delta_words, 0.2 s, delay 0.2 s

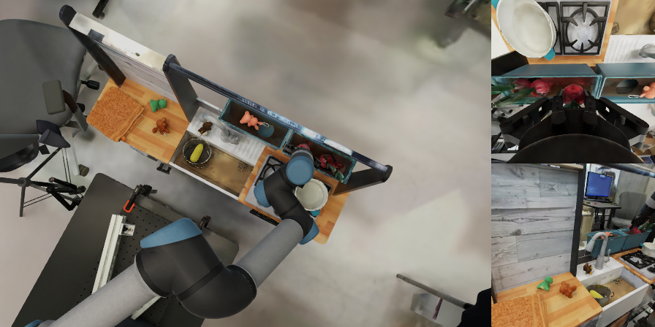R 199 1253 189, 17 93 33, -88 0 47, 37. Camera 1615, 0 99 12, 100 0 0

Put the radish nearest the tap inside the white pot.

R left 6 up 29 near 23 tipaway 0 close 37
